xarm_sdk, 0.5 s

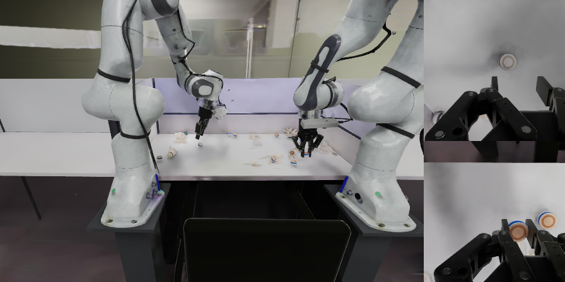R 246 -286 58, -10 -7 -99, -2 100 -7, 26. L 442 210 69, 7 25 -97, -96 29 0, 54. Camera -612 118 483, 92 2 -39, 2 -100 0
right.set_servo_cartesian([246.5, -286.4, 58.3, -175.8, -6.0, -179.2])
right.set_gripper_position(253)
left.set_servo_cartesian([441.8, 210.3, 68.6, 180.0, 15.2, -106.7])
left.set_gripper_position(516)

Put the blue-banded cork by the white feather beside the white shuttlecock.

right.set_servo_cartesian([248.4, -288.6, 61.9, -177.3, -5.0, -178.2])
right.set_gripper_position(3)
left.set_servo_cartesian([445.5, 200.4, 54.5, 179.6, 14.9, -108.4])
left.set_gripper_position(520)
